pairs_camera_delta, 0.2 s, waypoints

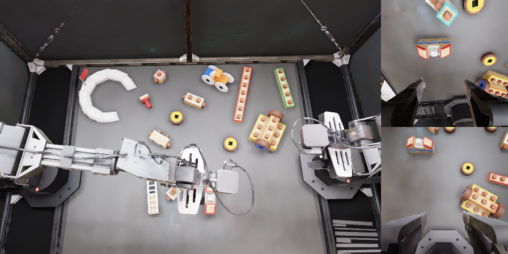R 292 68 697, -43 30 85, -4 -95 31, 51. L 25 148 713, 33 29 90, 7 -96 29, 55. Camera 925, -1 -31 -95

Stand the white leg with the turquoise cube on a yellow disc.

R: position x=+0 y=+0 z=+0 rotation rx=+0.1 ry=+0.0 rz=+0.1 grip=+1 | L: position x=-1 y=+1 z=-7 rotation rx=+0.2 ry=+1.3 rz=+0.8 grip=+1
